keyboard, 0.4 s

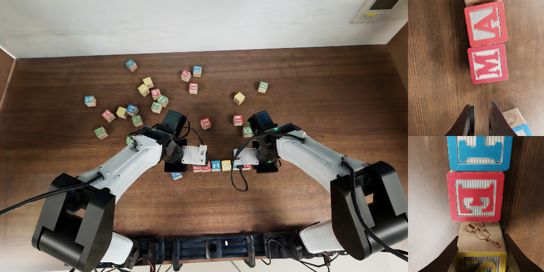R 184 763 197, 1 100 0, -7 0 100, 30. L -64 743 191, 28 96 2, -1 3 -100, 15. Camera 794, 0 93 36, 100 0 0

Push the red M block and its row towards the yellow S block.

R> a3 f9 s2 x12 L> d5 f17 s2 x1
